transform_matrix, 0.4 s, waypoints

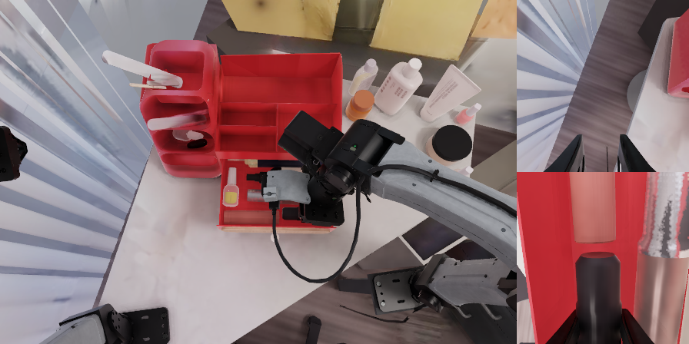R 165 -81 123, -17 24 -96, 97 -15 -21, 25. L 283 346 303, 46 -1 -89, -3 -100 0, 24. Camera 57 23 798, 28 -4 -96, -14 -99 0
right matrix: 0.197 0.965 -0.172 0.165 0.960 -0.154 0.236 -0.081 0.201 -0.212 -0.956 0.123; gripper: 0.025
left matrix: 0.888 -0.030 0.459 0.283 -0.029 -1.000 -0.010 0.346 0.459 -0.004 -0.889 0.303; gripper: 0.024

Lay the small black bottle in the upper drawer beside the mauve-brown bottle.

right matrix: 0.197 0.965 -0.175 0.165 0.960 -0.154 0.233 -0.081 0.197 -0.214 -0.957 0.121; gripper: 0.022
left matrix: 0.889 -0.030 0.457 0.283 -0.028 -1.000 -0.010 0.346 0.457 -0.004 -0.889 0.302; gripper: 0.023
